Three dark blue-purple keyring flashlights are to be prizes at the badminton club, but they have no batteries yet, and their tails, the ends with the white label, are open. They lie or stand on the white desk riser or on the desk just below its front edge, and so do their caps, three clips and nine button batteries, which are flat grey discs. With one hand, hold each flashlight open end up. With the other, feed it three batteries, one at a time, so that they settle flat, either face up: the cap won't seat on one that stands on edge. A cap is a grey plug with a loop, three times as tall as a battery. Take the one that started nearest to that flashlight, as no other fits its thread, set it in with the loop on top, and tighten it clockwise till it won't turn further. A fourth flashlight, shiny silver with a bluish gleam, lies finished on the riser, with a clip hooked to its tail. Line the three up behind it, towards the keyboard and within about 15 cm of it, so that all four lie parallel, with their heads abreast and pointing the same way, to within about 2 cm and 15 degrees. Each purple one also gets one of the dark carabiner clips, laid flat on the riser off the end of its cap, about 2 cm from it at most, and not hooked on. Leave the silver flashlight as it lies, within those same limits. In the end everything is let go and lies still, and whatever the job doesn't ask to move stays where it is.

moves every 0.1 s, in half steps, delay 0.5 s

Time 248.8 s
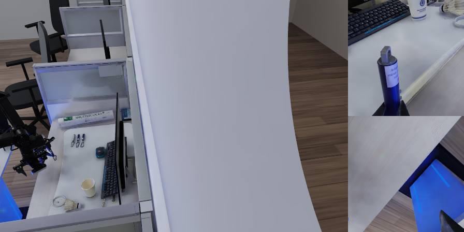C537 R312792505497600499432498427086 L325799550581532451444517419012

R491500433 L524512551532504517490
R493500444 L522512544529506515490
R493500450 L521518551531508519490
R495500451 L527518561536508522490
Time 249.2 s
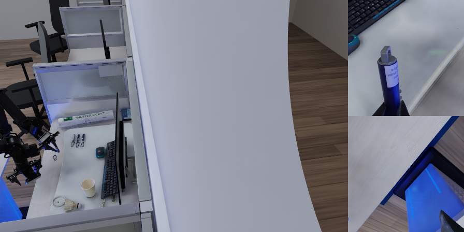C537 R311793491498600500431498427086 L330799558577547457441527424012

R496498469 L516516542525506517490
R497498480 L514518544527508518490
R497498480 L523516555533510523490
R499498484 L518512546525506517490
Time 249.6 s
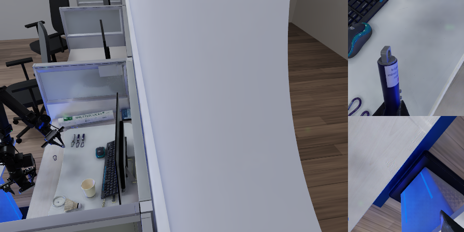C537 R309794479498600500432498427086 L336799567572560464437535431012

R500498497 L513514548525508519490
R500498503 L520514556532510524490
R500496503 L513512548524506518490
R500496503 L509516550524508521490
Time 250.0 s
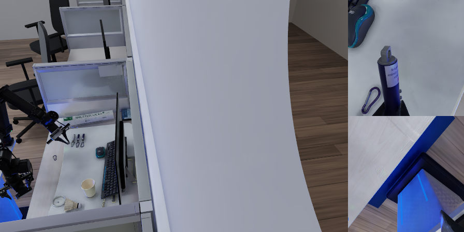C537 R308794472498600500432499427086 L342799576564572473430540441012

R500496503 L519514555529512525490
R500498503 L513512545523508520490
L509514550525510524490
L517512556527514528490
